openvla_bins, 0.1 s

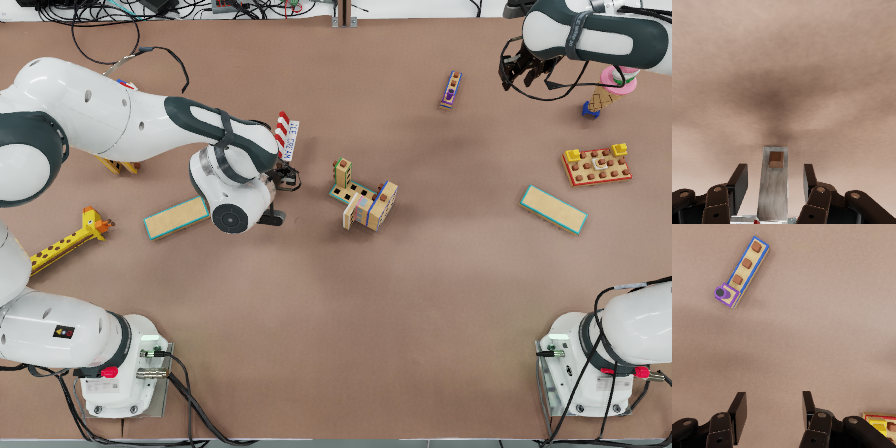R 430 -332 1009, 1 35 94, 98 -21 7, 50. L -156 -154 1128, 12 -41 90, -99 -14 7, 51. Camera 1038, -1 -35 -94

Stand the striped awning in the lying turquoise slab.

128 128 128 128 128 128 142 128 127 130 128 128 128 142
